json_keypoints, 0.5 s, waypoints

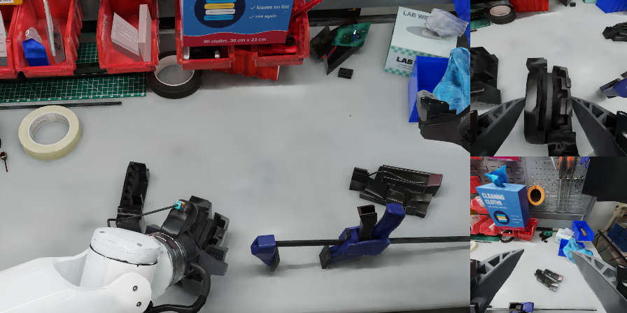R 588 -319 342, 90 4 -44, 4 -100 0, 76. L 556 17 39, 56 -25 -79, -40 -92 0, 64. Camera 90 -16 901, 60 -3 -80, -6 -100 0
{"right": {"points": [479.9, -323.7, 395.1, 585.6, -271.0, 342.4, 589.6, -367.3, 342.2]}, "left": {"points": [489.1, 46.5, 134.2, 539.6, -21.7, 39.5, 573.2, 55.8, 39.2]}}

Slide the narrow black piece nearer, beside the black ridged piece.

{"right": {"points": [479.8, -323.7, 395.2, 585.6, -271.1, 342.5, 589.5, -367.4, 342.3]}, "left": {"points": [487.1, 46.1, 132.1, 536.5, -27.3, 37.8, 574.1, 61.5, 37.7]}}
